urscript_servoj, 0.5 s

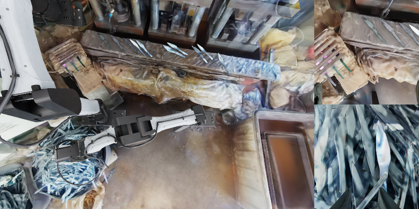R joints 106 163 126 -17 6 8, -162 397 414, -5 59 -80, 99 11 1, 29. L joints 13 76 99 -83 5 11, 273 278 831, 50 2 -87, 1 -100 -1, 98. Camera -136 -4 1216, 29 -5 -96, 0 -100 5
servoj([1.8543, 2.8507, 2.2014, -0.2920, 0.1133, 0.1330]) # right
rq_move(180) # right
servoj([0.2353, 1.3265, 1.7271, -1.4565, 0.0939, 0.1958]) # left
rq_move(0) # left

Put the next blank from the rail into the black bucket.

servoj([1.8825, 2.2334, 1.6845, -0.4080, 0.0699, 0.0775]) # right
rq_move(171) # right
